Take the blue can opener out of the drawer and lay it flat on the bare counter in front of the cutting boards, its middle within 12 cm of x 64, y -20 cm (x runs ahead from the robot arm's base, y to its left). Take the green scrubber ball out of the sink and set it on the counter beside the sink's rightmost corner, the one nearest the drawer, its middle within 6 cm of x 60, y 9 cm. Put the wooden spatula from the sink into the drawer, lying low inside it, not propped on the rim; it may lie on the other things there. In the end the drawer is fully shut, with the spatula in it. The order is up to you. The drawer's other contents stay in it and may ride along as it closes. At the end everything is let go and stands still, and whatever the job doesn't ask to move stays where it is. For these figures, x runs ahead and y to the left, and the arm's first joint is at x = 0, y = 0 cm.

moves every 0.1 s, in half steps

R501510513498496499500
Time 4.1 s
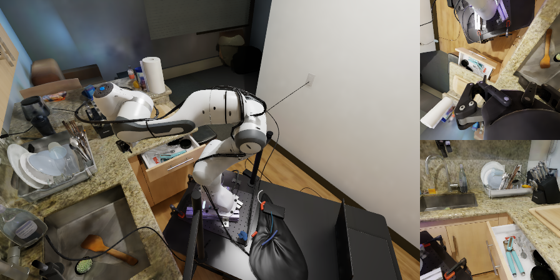C542 R420659414501596528444524420088e538604386

R502522525497494498500
R503544550493488496500
R503560572491482496500
R505584599489476495500
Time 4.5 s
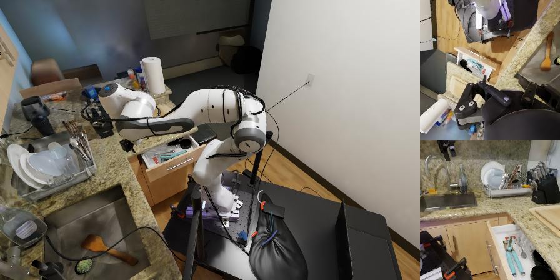C542 R421665420502597524449522417088e538604387

R504600618487470494500
R505614630484466495500
R505622638484464495500
R506626640484464495460
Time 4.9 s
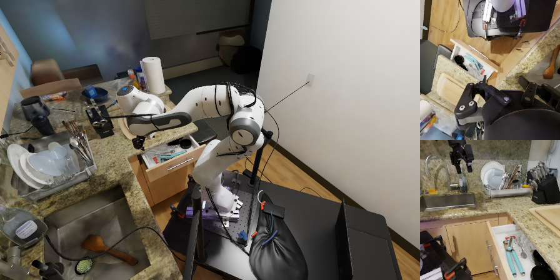C542 R422681438501599516463516409087e535602392

R507626643484464495460
R505626642484464495460
R503628641484464495468
R503630641486466496477
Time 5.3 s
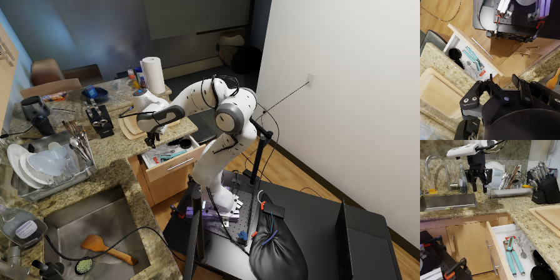C542 R425699458501600507479507403054e525597400

R500632641486466496486
R500638641489468495495
R498638642489470495500
R494642637491476496500
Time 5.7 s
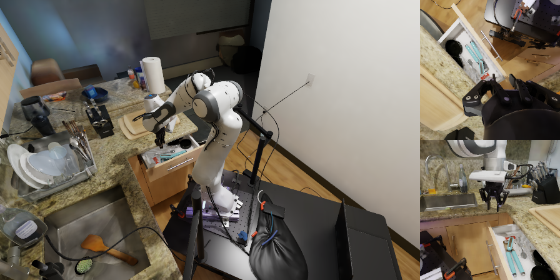C542 R427718476501600500494500400044e508595411

R492648636492480497500
R491646623495484497500
R491642612498488496500
R489624593499492497500
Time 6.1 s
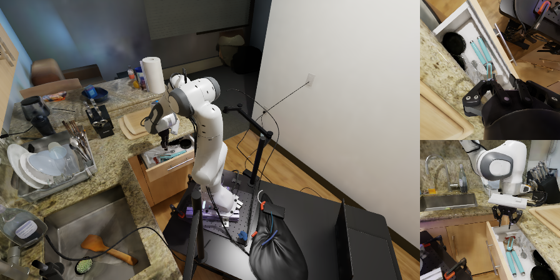C542 R428736489501600496501496400044e488597422

R487604578
R488574559
R485550545
R485526531
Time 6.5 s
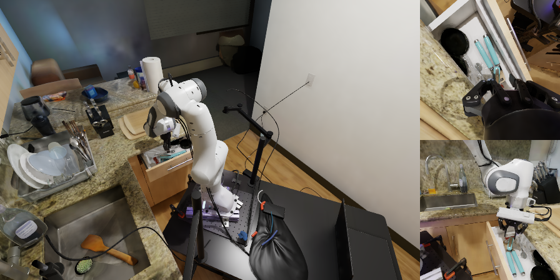C542 R429750497504600496502496400044e474604430

R485510523
R486502517
R488498514
R490498512
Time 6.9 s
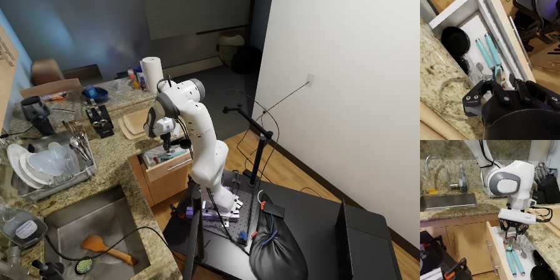C542 R428751498504600496502496400044e472604430

R490500512
R490500512
R490500512
R490500512
R490500512
R491500511
R495502508
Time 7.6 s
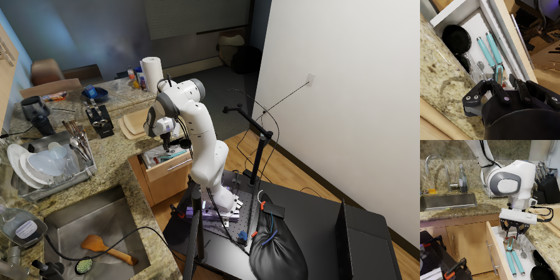C542 R427750499502600496503496400044e472605431

R497502505
hold
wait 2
R495514497503500502500
R492526495
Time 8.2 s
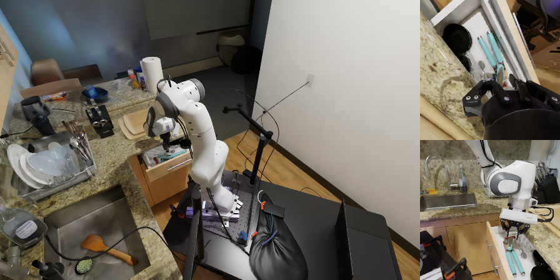C542 R427751500502600497503497400044e472605431

R489546491505500503500
R492562487505500503500
R498572489
R503574492
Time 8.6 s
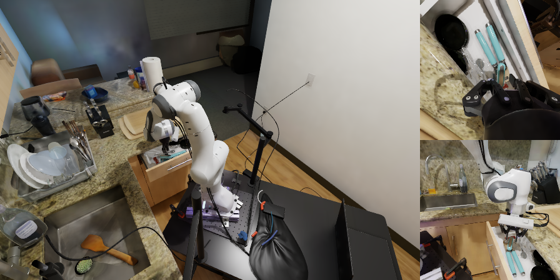C542 R424759499500600499503499400044e467608434

R508562496
R506548499
R503536502
R498530503
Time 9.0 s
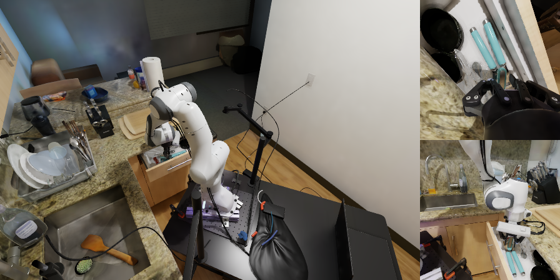C542 R425767498500600499503499400044e463612437

R498522503
R498516503
R498510503
R496504502
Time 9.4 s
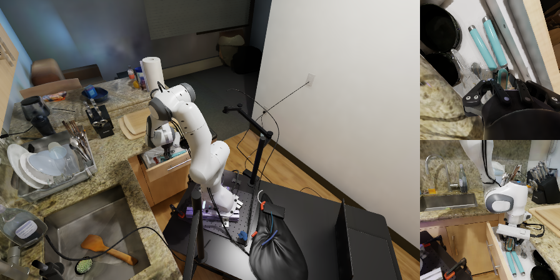C542 R425770498500600499503499400044e461614439

R496500502500500500460
R497500501500500500460
R499498502500500500460
R500500500500500500469
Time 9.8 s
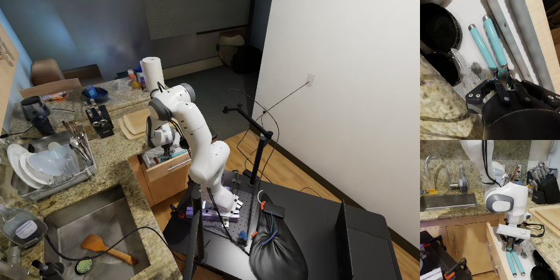C542 R425770498500600499503499400027e461614439

R500498500500500500474
R500498500500500500474
R501492498502500501474
R502484497
R503466495505500503490
R505450492507500504490
R509428487508500505490
R512408482508500505490
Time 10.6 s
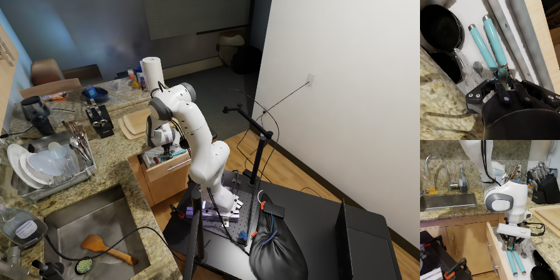C542 R425767499499600502503502400027e463613437

R510380478507500504490
R508358474505502503490
R503340471500502500490
R502330468494502498490
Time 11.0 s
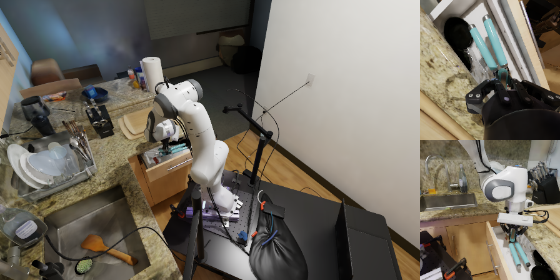C542 R424755500498600505504505400027e470606432

R502340468491502496490
R504354472491504496490
R505384477492504497490
R507408483493504496490
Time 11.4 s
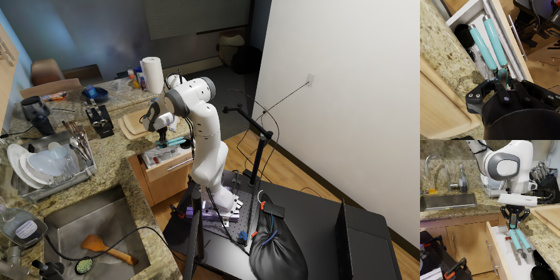C542 R422733498498600501504501400027e484599424

R508440484496502495490
R509462487497502493490
R510476488499502494490
R510480488499504494490
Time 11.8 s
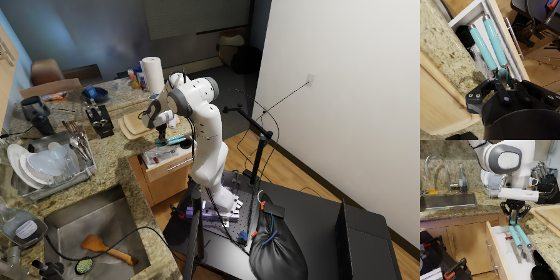C542 R422730498498600500504500400027e487598423

R509480489
R509480489
R509480489
R509480489
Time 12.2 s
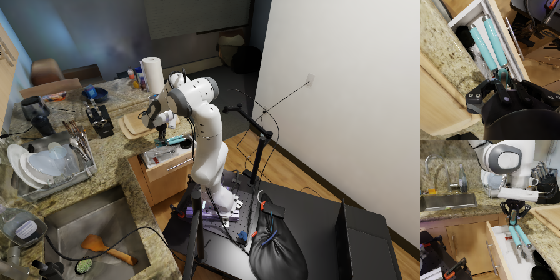C542 R423730498498600500503500400027e487598423

R509480489
R507480490
R504484493
R503488495
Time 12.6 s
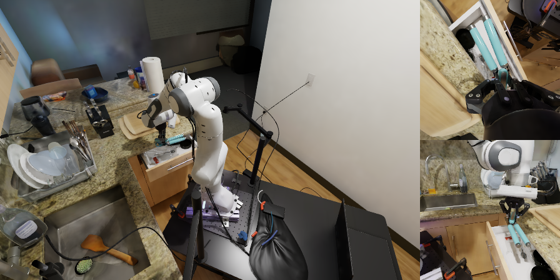C542 R423728497500600500502500400027e488597422

R504496498
hold
R503504499
R501506498
R501506498
R501506498
R501506498
R501506498
R501506498
R501506498
R486504503
R470504506500496500490
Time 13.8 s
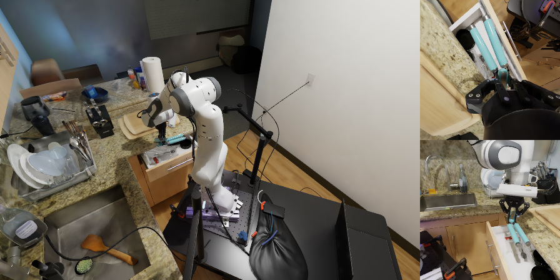C542 R423727497500600500502500400027e488597422

R437502512
R408500521500494500490
R370500530500494500490
R342502537498492499490
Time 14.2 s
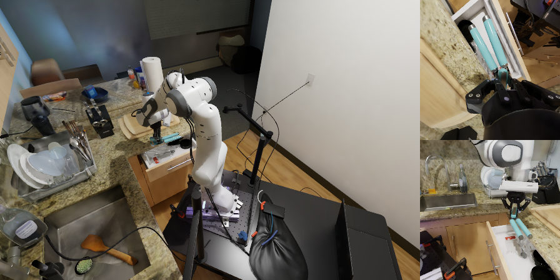C542 R413725498499600501506501400027e483599423

R321506543498492499490
R312510546497492498490
R321516547497492498490
R331522547497494498490
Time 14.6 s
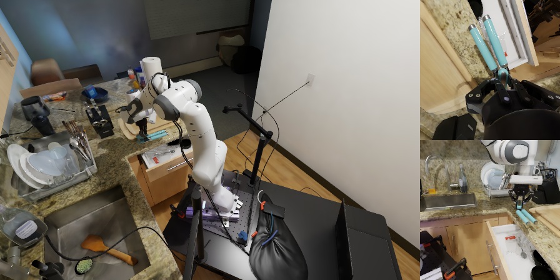C542 R389723502500600501511501401027e468605427

R360538542497494498490
R383550536
R422562528
R451568520
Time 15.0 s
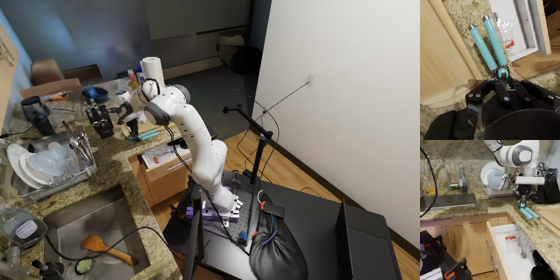C542 R375728505501600502513502401027e457614431

R473564516
R482556512495502504490
R482542512497502505490
R481534511497502508490
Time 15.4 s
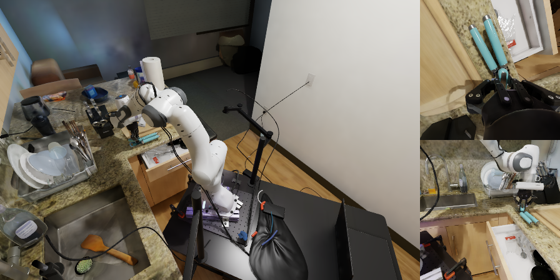C542 R374735505504600501513501401027e453618433

R478524512497500508490
R479518510497500508490
R479516510497500508490
R481514511497500508490
R481514511497500508490
R481514511497500508490
R482516510497500508490
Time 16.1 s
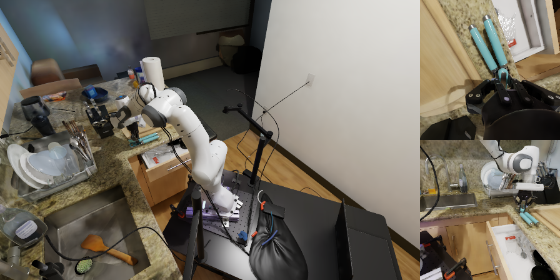C542 R374736505503600501513500401027e453618434

R482516510497500508490
R485514509
R487512508
R487510508
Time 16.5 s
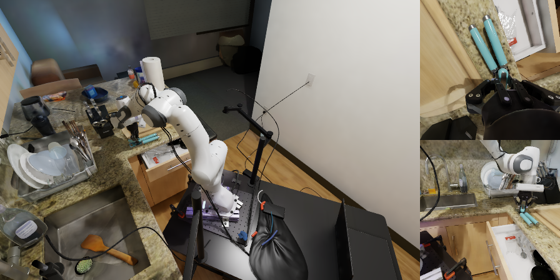C542 R373736506502600500512500401027e453619434

R487510508
R488510507
R488510507
R488510507
R488510507
R488510507
R488510507
R491508506
R494506506
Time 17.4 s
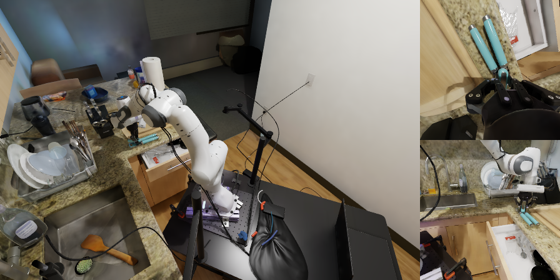C542 R372737506500600500512500401027e452619435

R496502502
hold
hold
hold
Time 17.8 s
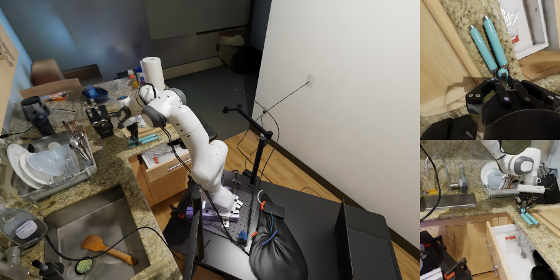C542 R372738507500600500513500401027e452620435

R498502499500500500524
R500506500500500500524
R500506500500500500524
R503506499500500500516
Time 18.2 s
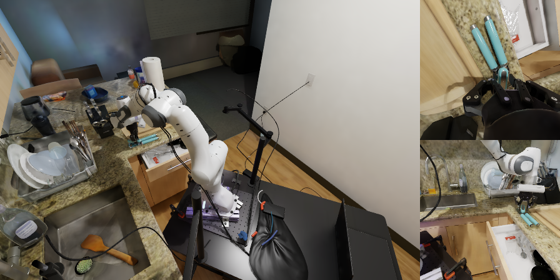C542 R371737507500600500513500401046e452620435

R504508498498500499508
R504510498
R505510496
R505510496
R506512494
R506512494
R506512494
R506512494
R506512494
R505510496
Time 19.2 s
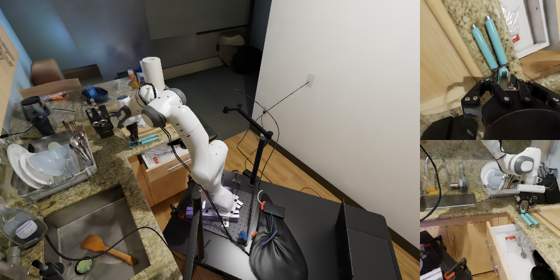C542 R371737507500600500513500401050e452620435

R505508496
R504504498
R504502498
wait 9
R502484497
R501466498500498500500
R501434491499494502500
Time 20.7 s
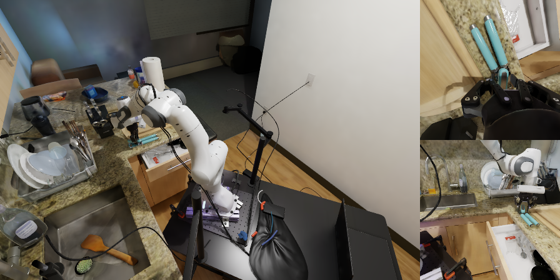C542 R371738507500600500513500401050e452620436

R500402481498492503500
R497392436498488503500
R494394393497486505500
R496424346498484503500
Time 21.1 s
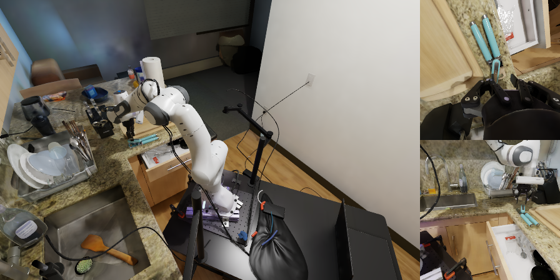C542 R368725500496600497519498402050e457614432

R503454317499484502500
R509478305499486502500
R508490306501488503500
R508492314504490505500
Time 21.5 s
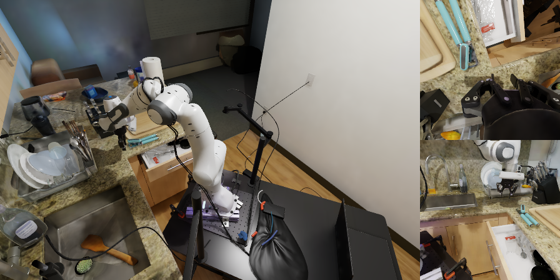C542 R364722471495600493528495404050e463607423

R506492320504490505500
R505490321506490506500
R504488323504490508500
R502488326504490508538
